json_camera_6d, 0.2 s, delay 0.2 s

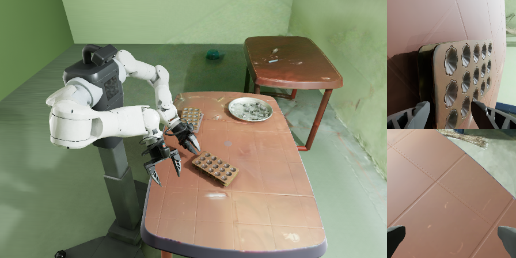R -97 196 1004, 36 93 11, -80 37 -48, 82. L 14 110 1260, 65 74 -17, 37 -50 -78, 37. Camera 903, 0 -80 -60
{"right": {"position": [-0.097, 0.196, 1.004], "rotation": [0.486, -0.084, -0.870, -0.797, 0.365, -0.481], "gripper": 0.082}, "left": {"position": [0.014, 0.110, 1.260], "rotation": [0.665, -0.446, 0.599, 0.370, -0.499, -0.783], "gripper": 0.037}}

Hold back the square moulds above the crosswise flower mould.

{"right": {"position": [-0.097, 0.196, 1.004], "rotation": [0.486, -0.084, -0.870, -0.798, 0.364, -0.481], "gripper": 0.082}, "left": {"position": [0.003, 0.094, 1.261], "rotation": [0.665, -0.443, 0.602, 0.330, -0.549, -0.768], "gripper": 0.038}}
